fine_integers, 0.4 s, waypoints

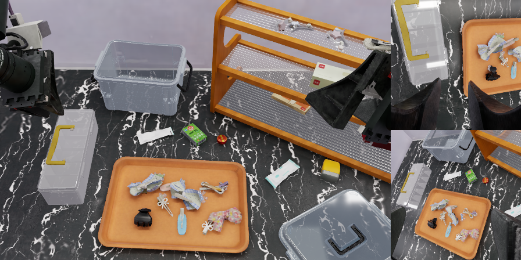R 261 -205 362, 88 43 -21, 28 -82 -49, 92. L 361 263 237, 49 -24 -84, -8 -97 24, 28. Camera -115 -3 734, 65 0 -76, 1 -100 0
26114,-20463,36226,-20694,778,-14715,9220,36124,26343,23652,27916,-188,7433,2830

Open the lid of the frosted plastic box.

26115,-20463,36232,-20692,777,-14717,9220,41616,31425,13782,31197,387,3065,2794
